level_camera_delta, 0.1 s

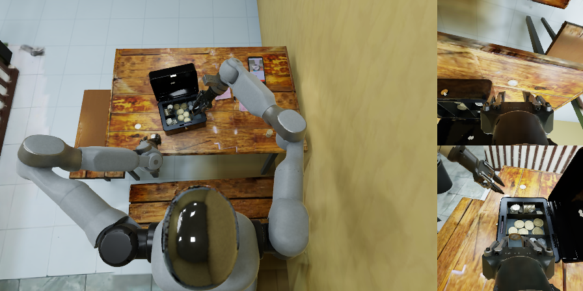R -98 1144 633, -56 81 -16, -29 -1 96, 30. L -300 1194 526, -16 75 65, -96 2 -27, 43. Camera 1238, 1 93 37, 100 -1 0

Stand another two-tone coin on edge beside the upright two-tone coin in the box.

R496500502499502502470 L498506500500502503499
